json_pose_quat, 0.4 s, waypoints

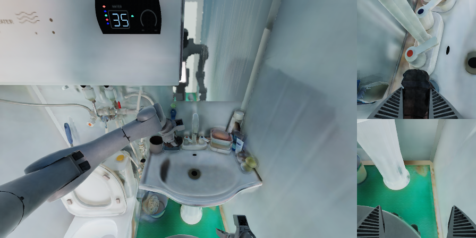R 299 -242 -103, 49 -2 -87, -2 -100 1, 119. L 648 37 202, 47 -25 -85, -88 -23 -42, 43. Base. Camera 46 25 744, 84 -1 -54, -1 -100 0
{"right": {"position": [0.299, -0.242, -0.103], "rotation": [0.007, 0.968, -0.009, 0.252], "gripper": 0.119}, "left": {"position": [0.648, 0.037, 0.202], "rotation": [0.057, -0.735, 0.619, -0.272], "gripper": 0.043}, "base": [0.000, 0.000, 0.000]}

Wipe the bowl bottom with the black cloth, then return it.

{"right": {"rotation": [0.008, 0.968, -0.008, 0.252]}, "left": {"position": [0.628, 0.034, 0.202], "rotation": [0.066, -0.731, 0.618, -0.282], "gripper": 0.039}}
